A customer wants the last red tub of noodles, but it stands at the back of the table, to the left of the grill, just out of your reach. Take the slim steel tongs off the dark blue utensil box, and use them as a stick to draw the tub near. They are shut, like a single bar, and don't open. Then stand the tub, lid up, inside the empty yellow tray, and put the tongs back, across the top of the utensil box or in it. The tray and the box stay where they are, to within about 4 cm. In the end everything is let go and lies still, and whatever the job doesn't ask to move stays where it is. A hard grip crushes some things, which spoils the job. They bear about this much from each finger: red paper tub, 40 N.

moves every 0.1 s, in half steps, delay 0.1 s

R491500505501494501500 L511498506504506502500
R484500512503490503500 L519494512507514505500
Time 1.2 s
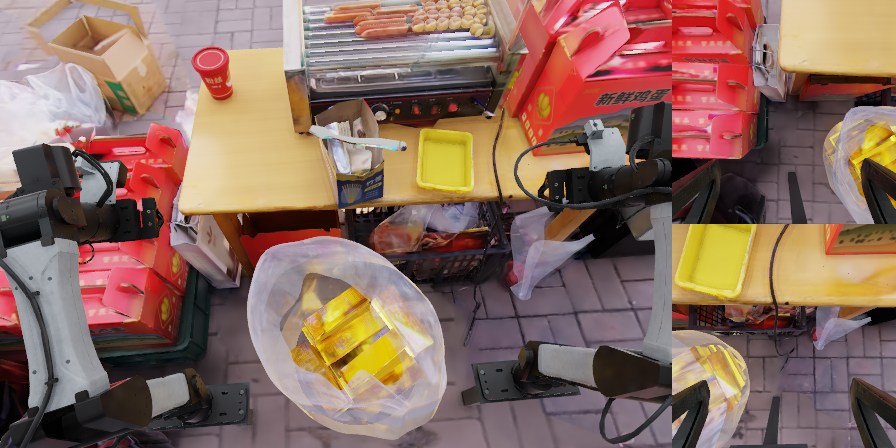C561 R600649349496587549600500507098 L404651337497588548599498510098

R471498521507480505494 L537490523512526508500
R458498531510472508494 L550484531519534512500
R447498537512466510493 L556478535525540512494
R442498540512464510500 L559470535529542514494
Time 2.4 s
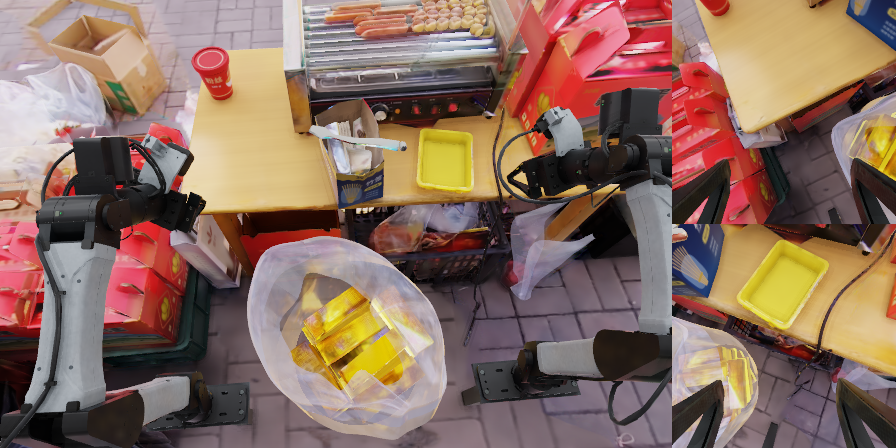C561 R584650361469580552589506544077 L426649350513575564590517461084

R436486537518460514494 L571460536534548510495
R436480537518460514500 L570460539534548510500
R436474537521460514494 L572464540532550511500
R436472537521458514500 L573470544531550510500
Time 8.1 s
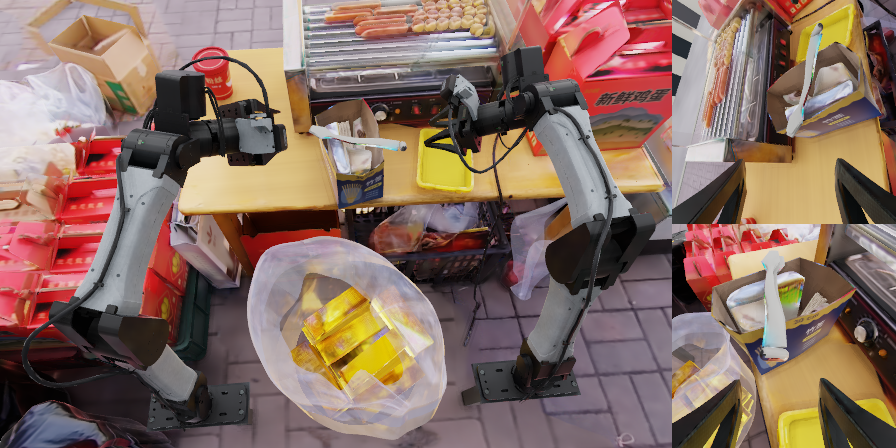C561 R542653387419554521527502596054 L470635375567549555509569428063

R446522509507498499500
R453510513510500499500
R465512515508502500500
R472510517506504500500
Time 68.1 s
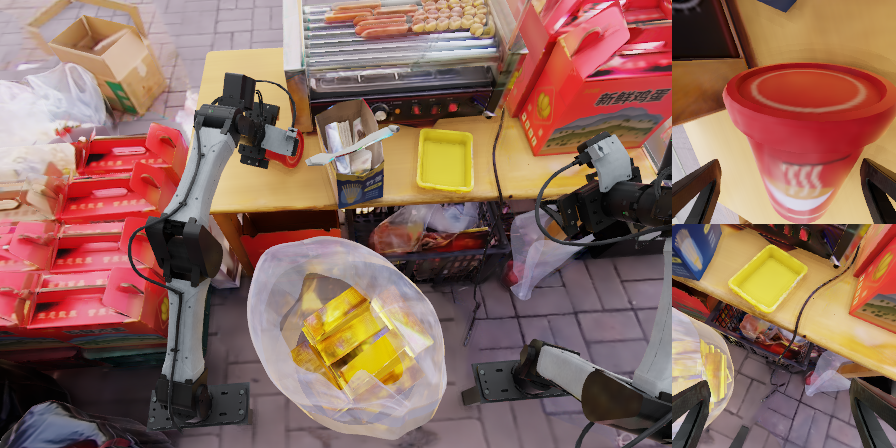C561 R595644345475573564588489546097 L455685413523581553477558422097

L511546512
L510544508493500501500
L510542508
L510542508
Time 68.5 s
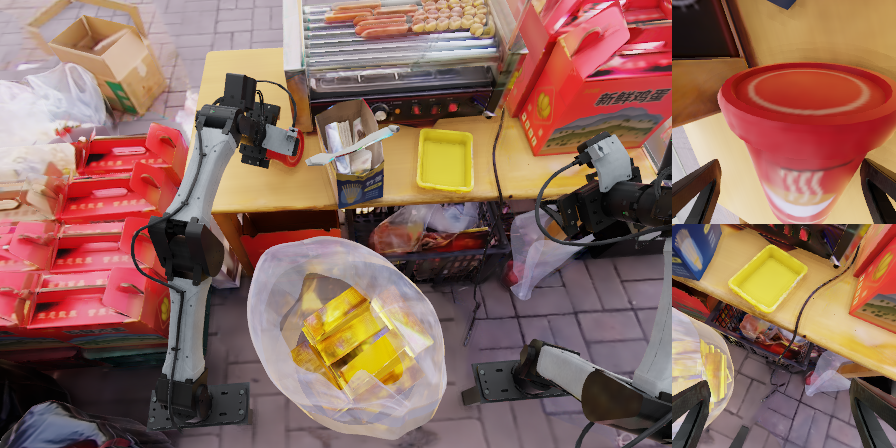C561 R595644345475573564588489546097 L455685414523581554477558422098

L510544505493500501500
L508542500493502501500
L507530499
L504518499
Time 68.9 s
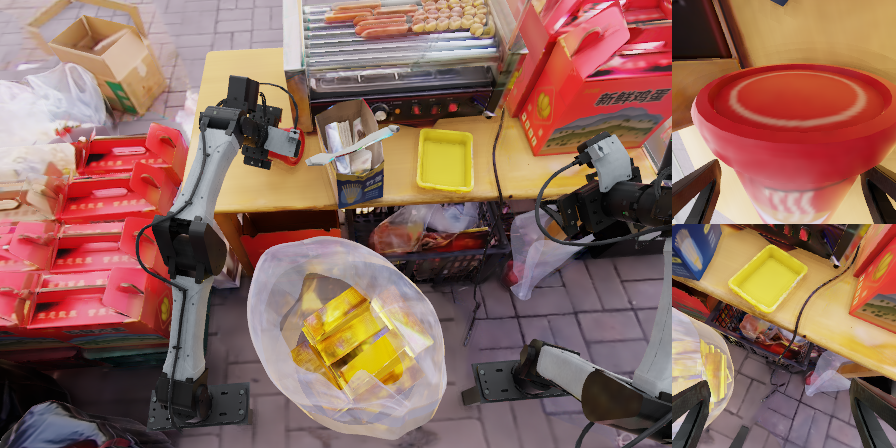C561 R595644345475573564588489546097 L456689415523582552477557421098

L503512500
L501510499
L501508499
hold
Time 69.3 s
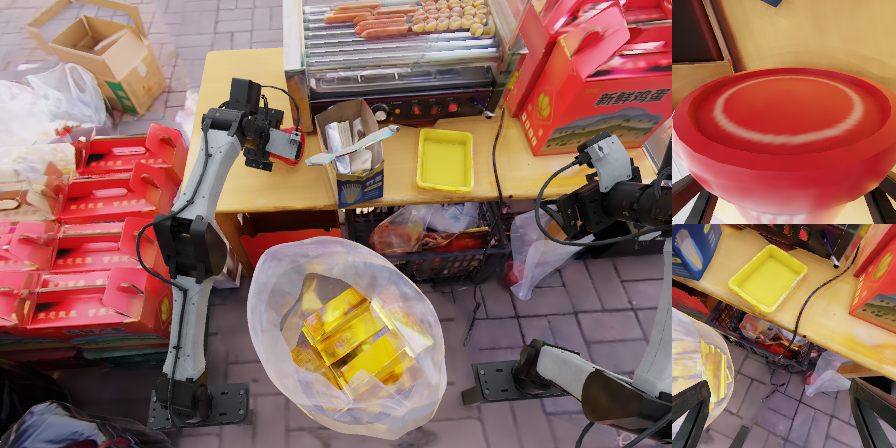C561 R595644345475573564588489546097 L456691415523583552477556421098

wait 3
L503502500
L504504502
L507508505
L508512506
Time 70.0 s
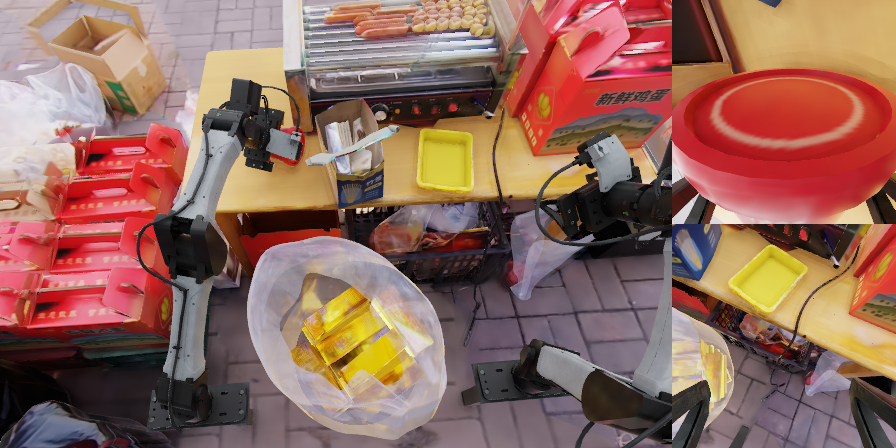C561 R595644345475573564588489546097 L456691415523582552476556421098

L508510506
L505502506
L501494504
L501494504
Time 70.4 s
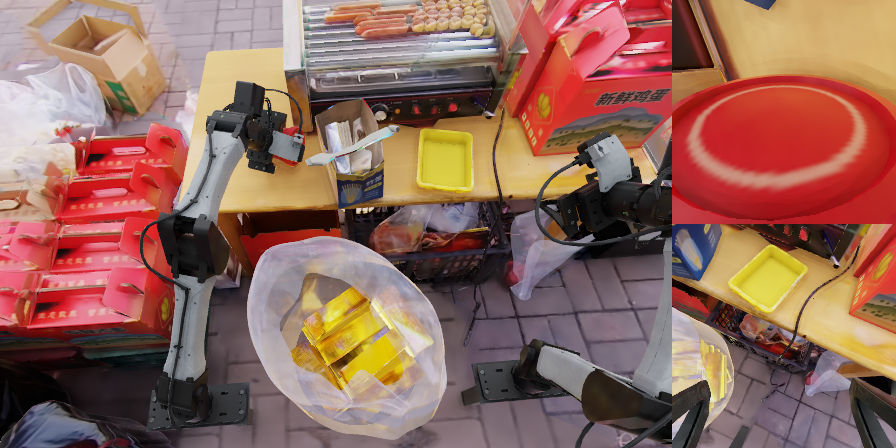C561 R595644345475573564588489546097 L457694415523583551476555420098

L500494503
L500492503
L500492503
L500492503
L499492501
L500494500
